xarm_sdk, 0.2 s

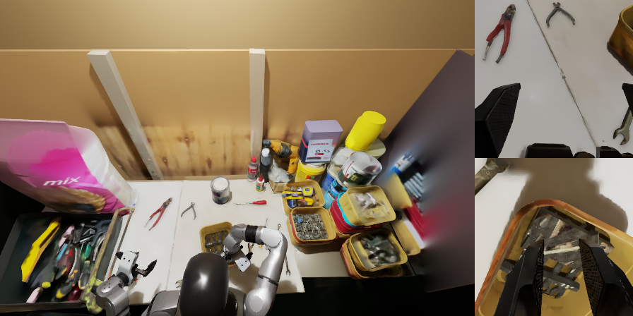R 193 -47 103, -7 3 -100, -71 70 7, 26. L 160 291 187, 76 -27 -59, -31 -95 4, 82. Camera -50 -61 1051, 66 0 -75, 3 -100 2
right.set_servo_cartesian([193.4, -47.2, 102.6, 175.9, -1.6, -134.8])
right.set_gripper_position(267)
left.set_servo_cartesian([160.0, 290.6, 187.3, 176.0, -53.9, -14.8])
left.set_gripper_position(850)

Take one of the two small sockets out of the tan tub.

right.set_servo_cartesian([194.2, -13.2, 100.6, 175.3, -0.9, -131.3])
right.set_gripper_position(277)
left.set_servo_cartesian([160.0, 290.8, 187.4, 176.1, -53.8, -14.9])
